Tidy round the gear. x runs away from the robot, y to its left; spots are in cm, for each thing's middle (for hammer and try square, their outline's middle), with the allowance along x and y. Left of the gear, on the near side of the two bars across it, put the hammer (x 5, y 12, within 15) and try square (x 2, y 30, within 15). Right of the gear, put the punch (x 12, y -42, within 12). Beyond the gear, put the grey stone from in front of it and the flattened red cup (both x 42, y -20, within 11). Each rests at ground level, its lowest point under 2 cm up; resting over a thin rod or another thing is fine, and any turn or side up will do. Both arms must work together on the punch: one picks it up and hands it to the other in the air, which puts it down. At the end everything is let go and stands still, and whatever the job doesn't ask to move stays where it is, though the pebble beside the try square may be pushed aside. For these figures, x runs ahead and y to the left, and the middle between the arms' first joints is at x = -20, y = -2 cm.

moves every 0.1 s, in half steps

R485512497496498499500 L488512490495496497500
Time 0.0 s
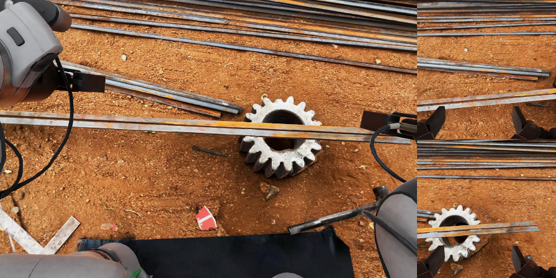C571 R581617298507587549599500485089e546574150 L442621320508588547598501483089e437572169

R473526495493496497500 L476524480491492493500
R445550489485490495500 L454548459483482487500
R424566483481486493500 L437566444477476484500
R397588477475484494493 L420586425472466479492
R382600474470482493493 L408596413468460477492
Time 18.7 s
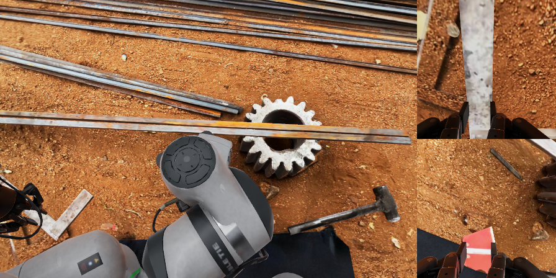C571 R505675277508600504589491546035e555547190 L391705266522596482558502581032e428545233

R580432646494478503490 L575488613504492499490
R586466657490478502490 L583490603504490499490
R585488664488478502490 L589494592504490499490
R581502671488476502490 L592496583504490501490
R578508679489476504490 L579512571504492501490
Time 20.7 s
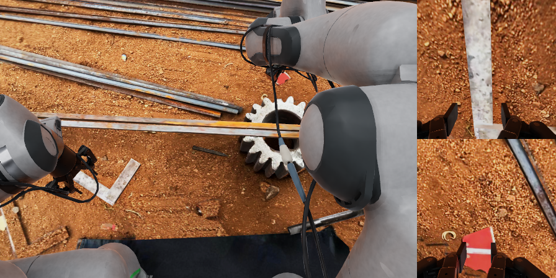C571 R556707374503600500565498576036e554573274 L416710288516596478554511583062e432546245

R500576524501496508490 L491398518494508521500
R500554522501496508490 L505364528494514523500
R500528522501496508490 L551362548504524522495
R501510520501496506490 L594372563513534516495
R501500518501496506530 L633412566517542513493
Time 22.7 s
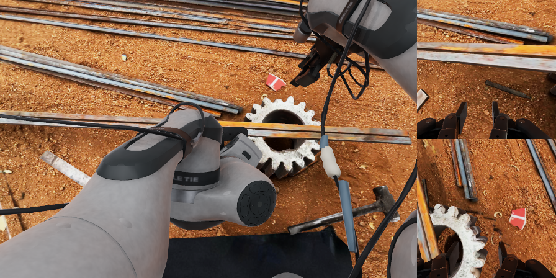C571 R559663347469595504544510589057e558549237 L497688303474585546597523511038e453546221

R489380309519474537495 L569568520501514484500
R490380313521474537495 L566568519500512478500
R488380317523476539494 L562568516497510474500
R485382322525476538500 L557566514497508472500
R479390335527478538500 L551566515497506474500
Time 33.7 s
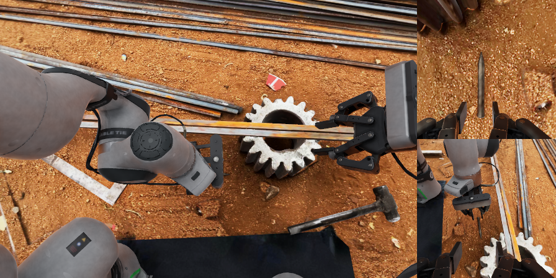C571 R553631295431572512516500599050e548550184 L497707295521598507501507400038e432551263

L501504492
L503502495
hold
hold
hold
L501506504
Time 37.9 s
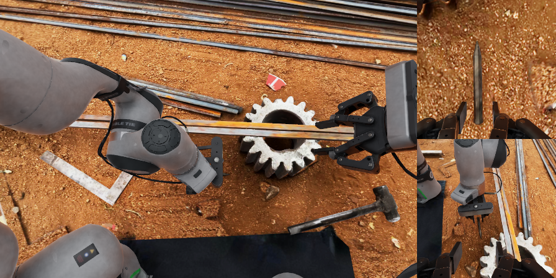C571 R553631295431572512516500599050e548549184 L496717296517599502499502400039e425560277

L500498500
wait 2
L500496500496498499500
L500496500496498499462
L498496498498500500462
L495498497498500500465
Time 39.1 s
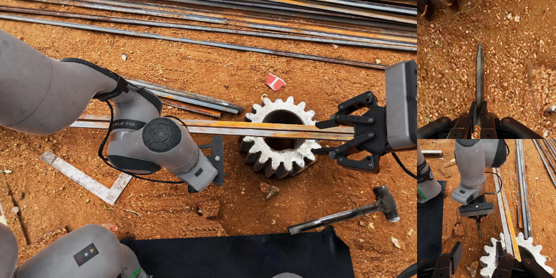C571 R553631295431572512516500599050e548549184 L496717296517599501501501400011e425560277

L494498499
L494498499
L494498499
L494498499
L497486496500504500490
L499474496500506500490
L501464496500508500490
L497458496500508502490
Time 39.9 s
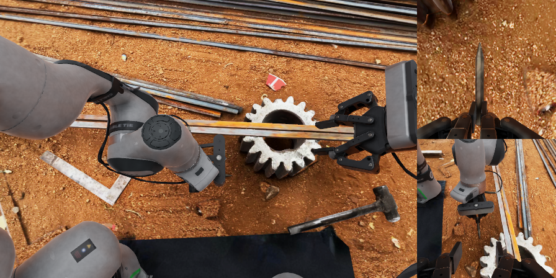C571 R553631295431572512516500599050e548549184 L498713295518598500498500400011e424558274

L495456495500508502490
L493454495500510502490
L498442498500512498490
L502428502499512494490
L512408510498512486490
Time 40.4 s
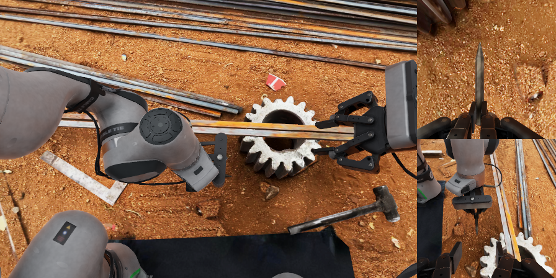C571 R553631295431572512516500599050e548549184 L497704294516599500492501400011e416555262

L523390516496512476490
L531376525494510465490
L536366530493508459490
L534370531492506457490
L533376529493506459490e340626457
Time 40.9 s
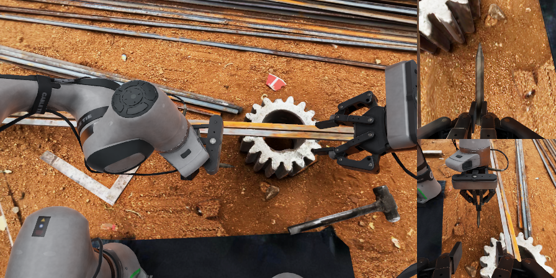C571 R553631295431572512516500599050e548549184 L498687298528596497487501401011e391564252

L529394525494506465490e377610471
L526410524495506470490
L522434521496504478490
L515452518500504486490
L511466516501502492490
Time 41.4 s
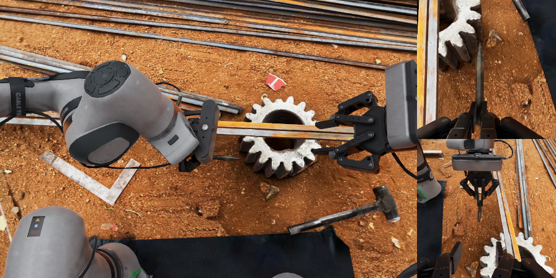C571 R553631295431572512516500599050e548549184 L501677299539592494485500401010e378575249

L507472517501502494490
L505476517
L505476517
L505476517
L505476517
L505476517
L505476517
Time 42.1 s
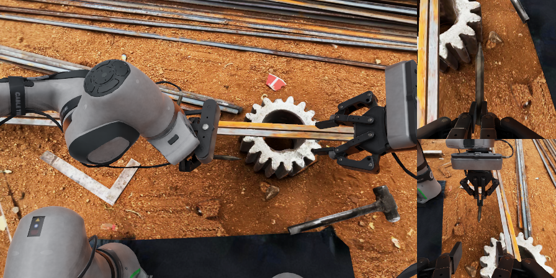C571 R553631295431572512516500599050e548549184 L502676300540592494484501401010e378576248

L503480516
L502486512
L501492506
L500496502
hold
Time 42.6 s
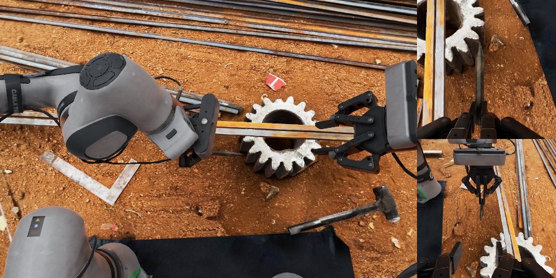C571 R553631295431572512516500599050e548549184 L502674301541591494484501401010e377577248

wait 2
R492510499
R482518501
R468534504
R454550504
R438570507
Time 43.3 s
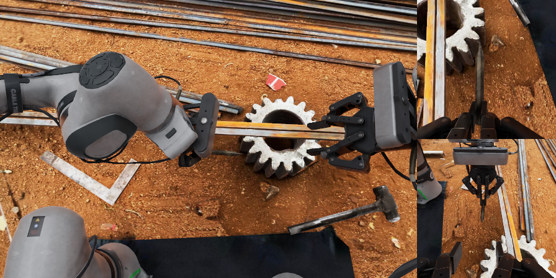C571 R549634296431572510515501599050e549549185 L502674302541591494484501401010e376578248

R428582506500504500500
R416596507
R408606506
R407610504
R411610501
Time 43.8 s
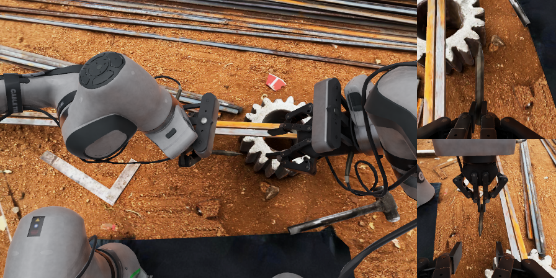C571 R532650298430571510517503599050e550548188 L502674302541591494484501401010e376578248

R421604502
R429598502
R441588502
R450580503
R462570501
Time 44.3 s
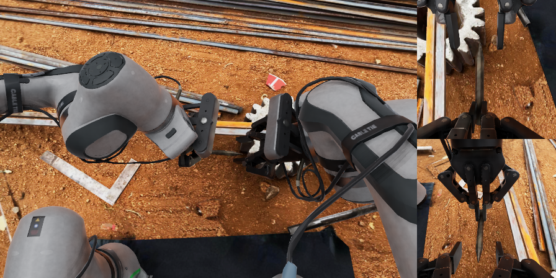C571 R517664299430571510517503598050e553546197 L502674302541591494484501401010e376578248

R468562502
R478552500
R486544498
R496532499506500497500
R502522500506500497500
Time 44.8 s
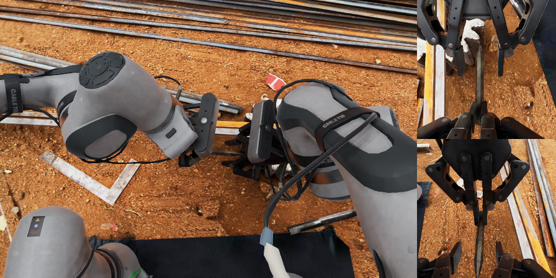C571 R512671299430571510517504598050e553545204 L502674302541591494484501401010e376578248

R506516501506500497460
R508512501508500497460
R508510501508498497460
R508510501508498497464
R508510501508498497475
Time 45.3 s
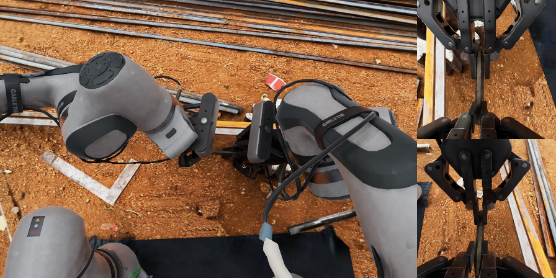C571 R512672300430570510517504598013e553545205 L502674301541591494484501401010e376578248

R508510501506500497485
R508510499506498497489
R508510499506498497489
R508510499506498497489
R508510499506498497490
R508510499506498497490
R508510499506500497490
R508510499
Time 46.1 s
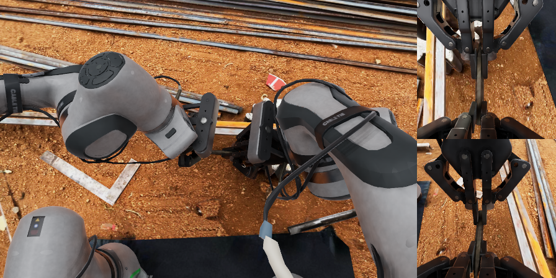C571 R512672300429570510517502599011e553545205 L502674302541591494484501401010e376578248

R508510499
R508510497
R510510496
R510510496
R510510496
R510510496
R510510496
R510510496
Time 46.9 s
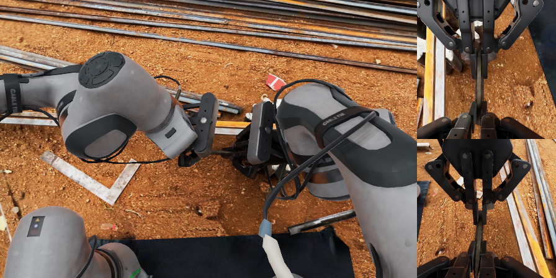C571 R512672300429570511516502599011e553544205 L502674302541591494484501401010e376578248

R510508496
R510508498
R510508498
R510508496 L502500500500500500535
R510508496 L502500500500500500535
R510508496 L502500500500500500534
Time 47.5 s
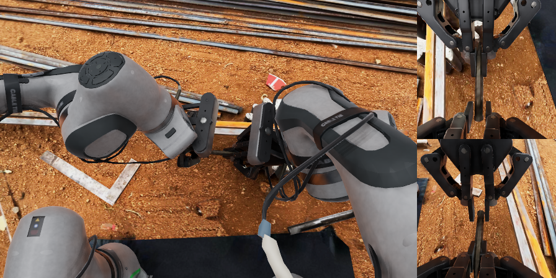C571 R513673300431571511517501599011e553544205 L502674302541591494484501401025e376578248

R503500495 L502500500500500500525
R500494498 L502500500500500500515
R498494498 L502500500500500500506
R498494498
R498494498
R498494500
R498494500
R498492500
R498492500
R498492498
R516492497500502502490
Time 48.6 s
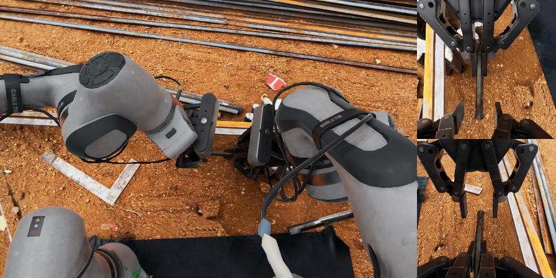C571 R513674300431572512517501598011e553544206 L502674301541591494484501401045e376578248

R535490494498506502490
R569488490498512502490
R599484483496516503490
R621478475494520503490 L511506494492492503500
R633472469495522505490 L522510486485484507500
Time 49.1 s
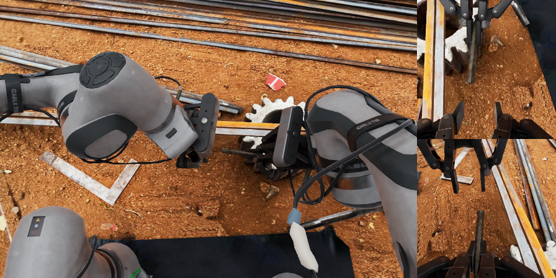C571 R530674300433572518527502596011e553545204 L502674301542591493485499401045e378577250

R638468466493526507490 L544520474474470517500e556462565
R640466463493528507490 L557532468466460524500e589442588
R644468463492528510490 L576546458461444535500
R646468464490528510490 L589556454463432543500
R653470467490530512490 L598564454476422549500
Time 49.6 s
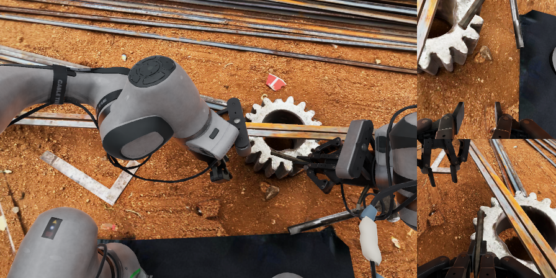C571 R559672295436571529545503589011e554545199 L517678289535592480517473405045e392570263

R658470472490530512490 L598572458487414551500
R662488476488530514490 L596576467501412551500
R665508477486528515490 L591580474509410549500
R651552480486522515490 L574574493517422542500
R637590482486516515490 L561564510522436535500
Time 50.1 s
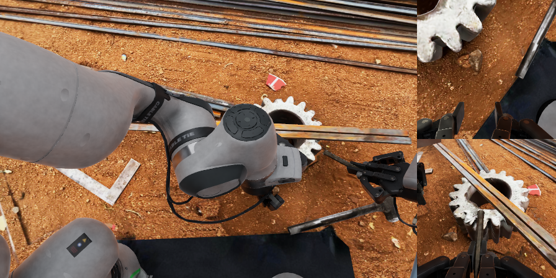C571 R589672291440568542563507577011e561545207 L536690275518597485567476429045e434552265

R602628490488510512490 L542548529525452524500
R575652501490506512490 L531536535525462516500
R546658506492500510490 L524530534524466510500
R528654509493496507490 L521530527521468506500
R516632511495496507490 L518536523519472505500
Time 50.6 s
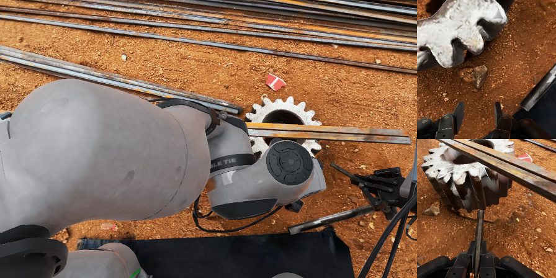C571 R600698290441568543567513573011e577552236 L544697277512599502583491444045e457549255

R513610514497496507490 L516544520519476505500
R513578514499496506490 L512550520519480503500
R513554514e546544545 L511558518516482501500
R513526514e533526517 L505560519514486500500
R512506512 L502560522512490500500
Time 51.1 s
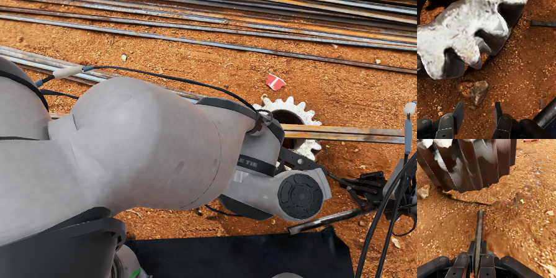C571 R600713291438568540565516574011e586561250 L548703280512598517588498452045e465553257

R514496510504502501525 L497546517506492501500
R510492508502502502525 L494534513502494502500
R508492509502502502524 L490524510
R505492507502502502514 L486518511
R505492507502502502505 L485518509
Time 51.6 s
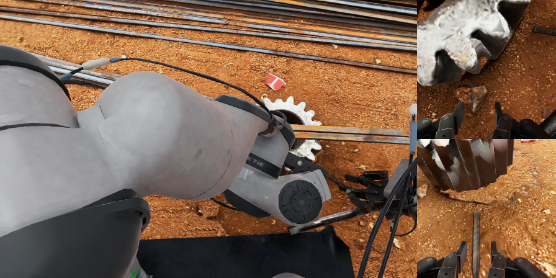C571 R600713291438567541565515574036e587562250 L549706281512597520588498453045e468555260

R505492505 L483518507
R505492505 L483518507
R505492505 L483518507
R503492506 L483518507
R503492506 L483518505
R503492506 L483518505
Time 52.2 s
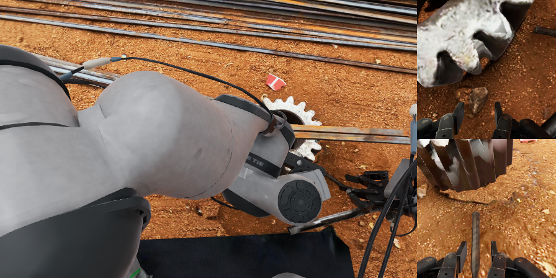C571 R601713291439567541566515574036e587562250 L549706282512597520589499454045e468555260

R503492506 L487516504
R507472503 L488514502
R510450500 L489512504
R515412491490508502500 L489510504
R519378478480516503500 L489510504
